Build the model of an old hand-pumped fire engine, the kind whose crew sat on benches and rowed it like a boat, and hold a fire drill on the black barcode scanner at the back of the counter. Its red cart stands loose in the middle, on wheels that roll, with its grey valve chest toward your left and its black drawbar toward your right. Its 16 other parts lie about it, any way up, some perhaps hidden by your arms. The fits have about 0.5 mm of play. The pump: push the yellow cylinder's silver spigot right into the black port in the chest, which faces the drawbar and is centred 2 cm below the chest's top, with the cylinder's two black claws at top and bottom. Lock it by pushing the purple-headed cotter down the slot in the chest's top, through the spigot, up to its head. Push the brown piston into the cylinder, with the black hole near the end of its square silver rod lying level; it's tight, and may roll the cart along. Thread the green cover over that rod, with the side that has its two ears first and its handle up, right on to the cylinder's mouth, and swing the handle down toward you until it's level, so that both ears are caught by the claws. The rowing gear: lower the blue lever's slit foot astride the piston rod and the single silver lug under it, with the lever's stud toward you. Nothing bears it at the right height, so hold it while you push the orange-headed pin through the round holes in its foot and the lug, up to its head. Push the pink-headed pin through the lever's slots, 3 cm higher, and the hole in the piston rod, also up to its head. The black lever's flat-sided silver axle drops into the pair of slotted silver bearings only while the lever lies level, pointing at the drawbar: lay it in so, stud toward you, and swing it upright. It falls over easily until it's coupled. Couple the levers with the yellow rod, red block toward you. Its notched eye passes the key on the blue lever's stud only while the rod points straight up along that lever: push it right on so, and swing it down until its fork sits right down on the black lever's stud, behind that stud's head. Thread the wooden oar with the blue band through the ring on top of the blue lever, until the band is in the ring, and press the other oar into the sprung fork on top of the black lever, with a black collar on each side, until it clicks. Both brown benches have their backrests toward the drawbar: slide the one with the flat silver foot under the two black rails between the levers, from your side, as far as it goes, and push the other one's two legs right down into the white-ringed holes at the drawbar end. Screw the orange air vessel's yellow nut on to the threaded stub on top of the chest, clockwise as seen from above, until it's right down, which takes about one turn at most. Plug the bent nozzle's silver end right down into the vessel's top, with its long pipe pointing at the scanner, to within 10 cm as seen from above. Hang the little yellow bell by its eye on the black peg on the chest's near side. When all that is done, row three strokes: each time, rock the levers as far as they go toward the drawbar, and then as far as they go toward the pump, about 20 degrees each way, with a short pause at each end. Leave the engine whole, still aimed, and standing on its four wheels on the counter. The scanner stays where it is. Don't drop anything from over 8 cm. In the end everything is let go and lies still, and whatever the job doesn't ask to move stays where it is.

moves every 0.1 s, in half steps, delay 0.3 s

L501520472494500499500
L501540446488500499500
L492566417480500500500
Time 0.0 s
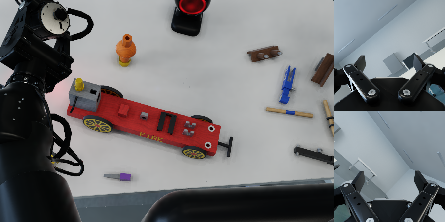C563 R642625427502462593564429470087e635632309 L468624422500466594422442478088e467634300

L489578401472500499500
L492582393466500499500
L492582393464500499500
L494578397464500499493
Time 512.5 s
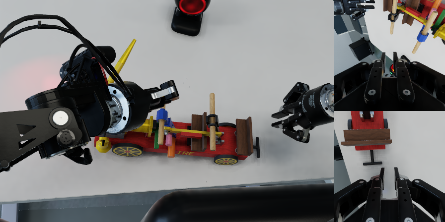C563 R594696338474596512508490599019e650593303 L528658330562564546570429505019e433609273

R485546491 L477540514504514561500e628352570
R490526495 L478528524507512551500
R497510494 L482526522506510541500
L490536517504504522500
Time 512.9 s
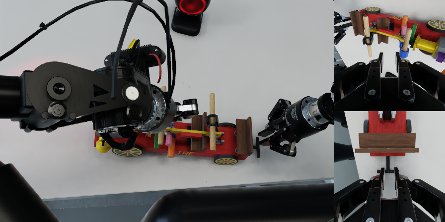C563 R590705332474597501504500600019e645597309 L530670326541586531590456503025e447593293

L502540516503502510500
L503528508e537492512
L502514498e524484502
hold
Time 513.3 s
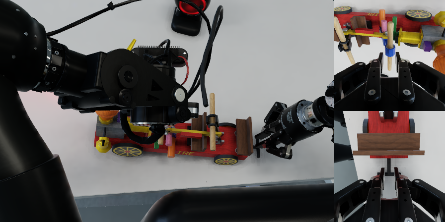C563 R589708331474597501504500600019e643599311 L526677331517593533599483497025e467579301

hold
hold
hold
hold
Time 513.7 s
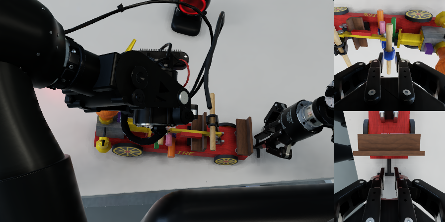C563 R589708331474597501504500600019e643600311 L526680331516593532599484497025e471578302

hold
R496516500
R492530497
R490536495
R490534497
R492526497
R496518498
R498510500500500500480
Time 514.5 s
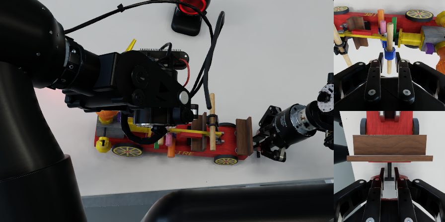C563 R587713331474597501504500600019e641603312 L526680332516593532599484497025e471578302

R500504502500500500480
R500500500500500500491
R500500500500500500492
R500500500500500500492
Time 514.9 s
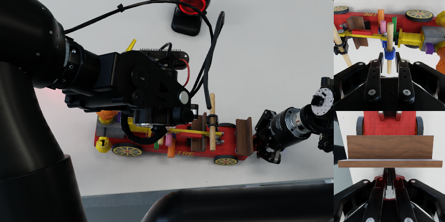C563 R587716331474597501504500600009e640606313 L526680332516593532599484497025e471578302

R500500500500500500492
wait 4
L502514504
L503528508
L504534504
L504532500498502500500e537492508
L520514498e554476503
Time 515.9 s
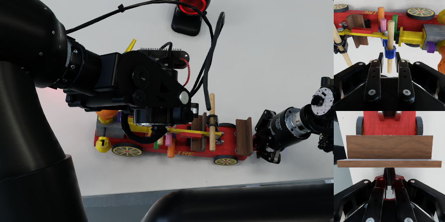C563 R587716331474597501504500600008e640606313 L526681333516593533599484496025e472579303

L536490501
L558488502
L567494496e574486501
L567502494e578488499
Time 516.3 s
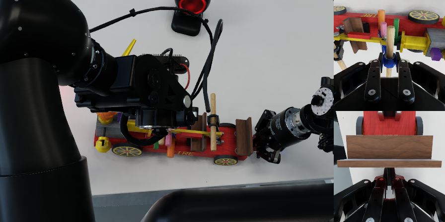C563 R587716331474597501504500600008e640606313 L529685333516593532599484496025e479578305

L560506498
L547510496
L533512495
L516510496
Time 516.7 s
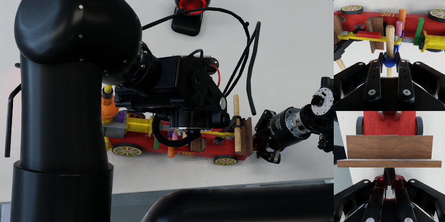C563 R587716331474597501504500600008e640606313 L541684333517593533599484496025e491577305

L509506495e514498497
L505504492e508496497
L505502492
L503502494
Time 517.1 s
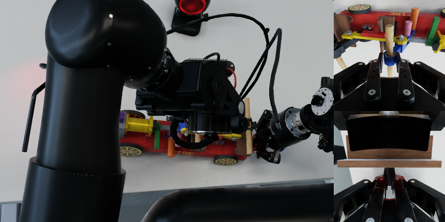C563 R587716331474597501504500600008e640606313 L546685334516593533599484496026e497578306

L503502494
L502500496
L502500496
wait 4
L484496498
L466490499500498498500
L439488504
L421490509
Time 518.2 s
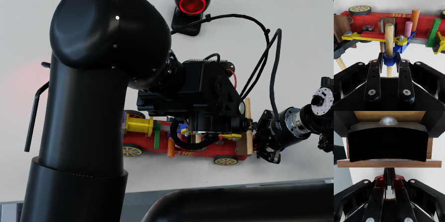C563 R587716331474597501504500600008e640606313 L547686333516593533599484496027e498578305

L421500507e459478488
L433504506e469484489
L449506505
L459508504
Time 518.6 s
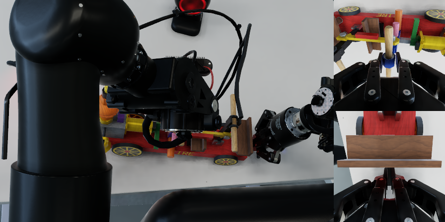C563 R587716331474597501504500600008e640606313 L535685333517593533598483496027e489575304

L478506502
L488504501
L494502501
L496502502
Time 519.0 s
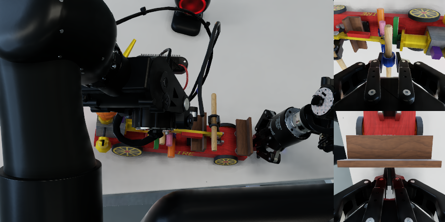C563 R587716331474597501504500600008e640606313 L527685333517593533598483495027e485573303

L496502502
L494502499
L496500502
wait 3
L516494500
L534490499500502502500
L560488500
L576490499
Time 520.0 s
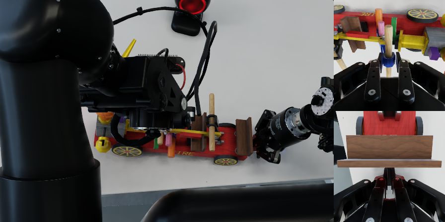C563 R587716331474597501504500600008e640606313 L526686333517593533599483497027e485573303

L575498497
L567504496
L551508497
L541510496
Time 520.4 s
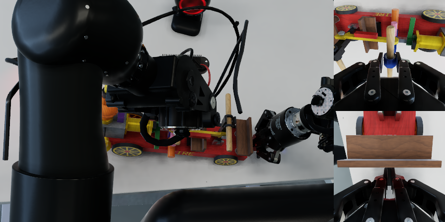C563 R587716331474597501504500600008e640606313 L536684333516593532599484497027e491574304

L522508496
L513502495
L507500495
L506500497
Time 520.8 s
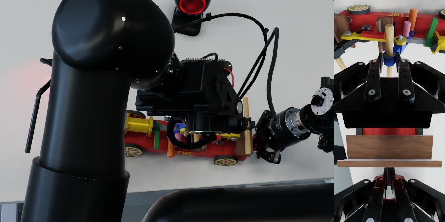C563 R587716331474597501504500600008e640606313 L546686333516593533599485496027e498577304

L506500497
L506500497
L506500497
L504500496
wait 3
L484494500
L464490501500498498500
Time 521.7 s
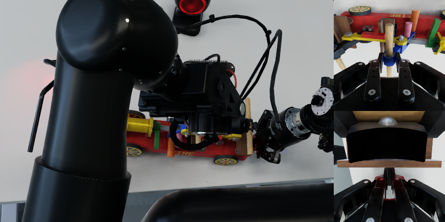C563 R587716331474597501504500600008e640606313 L546686333516593533599485496027e499577305

L437488506
L419490510
L421498509
L431504507
L445508505
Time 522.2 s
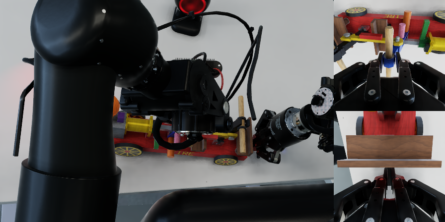C563 R587716331474597501504500600008e640606313 L540685332518593532598483495027e493575304

L456510502
L474506502
L484504500
L492502501
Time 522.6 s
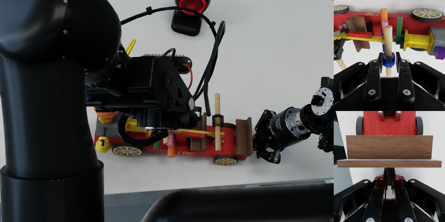C563 R587716331474597501504500600008e640606313 L528685333518593533598483495027e485573303

L492502501
L492500501
L492500501
L492500501
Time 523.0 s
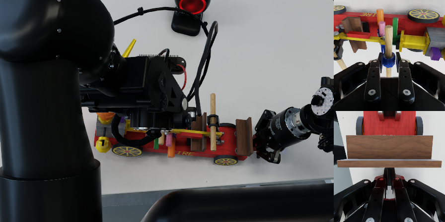C563 R587716331474597501504500600008e640606313 L527686333518593533598483496027e484573303

L494500501
hold
hold
hold
L516496502
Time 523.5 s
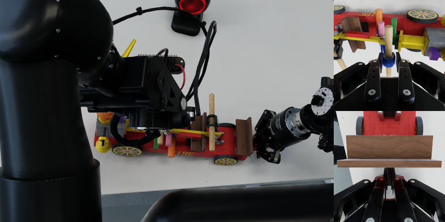C563 R587716331474597501504500600008e640606313 L526686333517593533598483496027e484573303

L534490499
L562488500
L578490499
L579498497
L569504497
L553508497
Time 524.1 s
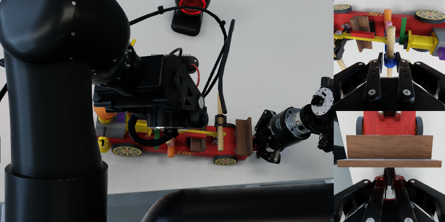C563 R587716331474597501504500600008e640606313 L533685333516593533599484498027e489574303

L543510496
L524508496
L515504495
L509502495
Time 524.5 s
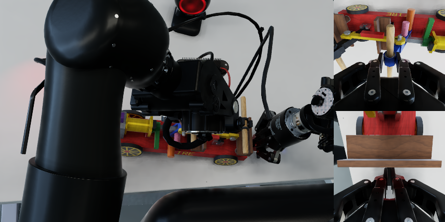C563 R587716331474597501504500600008e640606313 L544685333516593533599484497027e497576304

L509502495
L508502497
L508502497
L508500497
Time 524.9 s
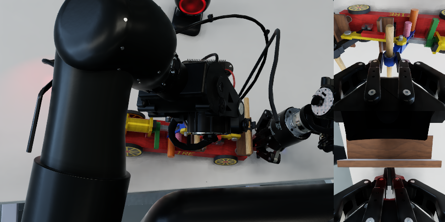C563 R587716331474597501504500600008e640606313 L546686333516593534599484497027e499577305

L507500495
L506500497
L506500497
L506500497
L506500497
L486494499
L468490499
L442488502
L425490507
L425496507
L435502508
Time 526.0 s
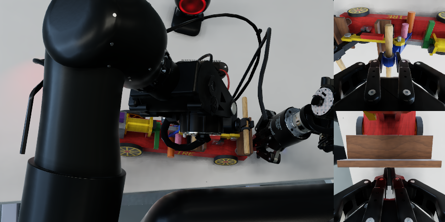C563 R587716331474597501504500600008e640606313 L544685332517593532598483496027e496576304

L449506505
L460508502
L478506500
L490502501
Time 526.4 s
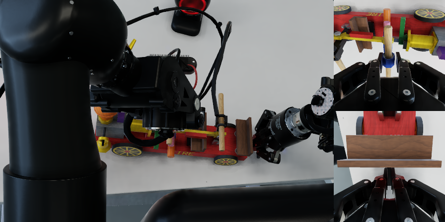C563 R587716331474597501504500600008e640606313 L530685333517593533599483496027e487573303

L496500502
L496500502
L496500502
L496500502
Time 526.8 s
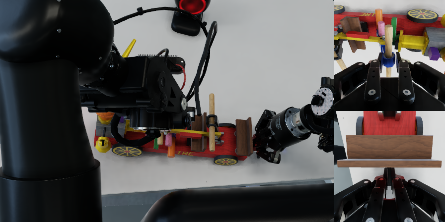C563 R587716331474597501504500600008e640606313 L526686333517593533599483496027e484573303

hold
hold
hold
R500500500500500500514 L498500500500500502505
R500500500500500500513 L498500500500500502505
R500500500500500500510
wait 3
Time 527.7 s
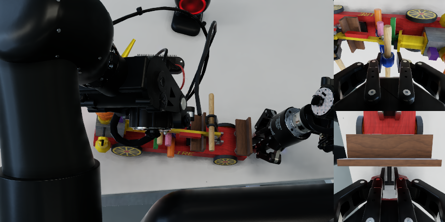C563 R587716331474597501504500600018e640606313 L526686333516593533599484496030e484573303

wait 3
L498478496
L497456488
R504480500 L495442491502496496500
R508460501 L492440499504494496500
R515448513504502500500 L485426507507486495500
